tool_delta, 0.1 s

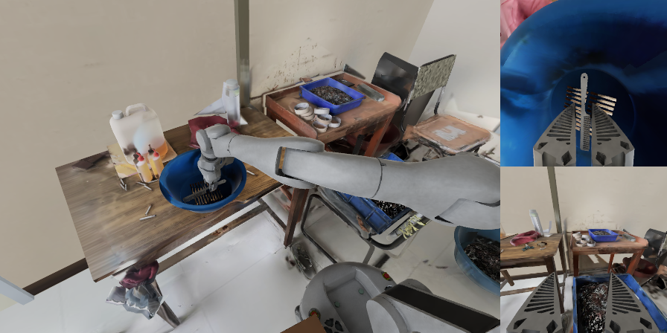R 694 671 743, -39 38 84, 91 1 42, 119. L -177 753 698, -18 95 26, 54 31 -78, 36. Camera 792, 0 68 74, 100 0 0

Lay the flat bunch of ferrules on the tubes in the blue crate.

R504507499499500500499 L501498489500500500501
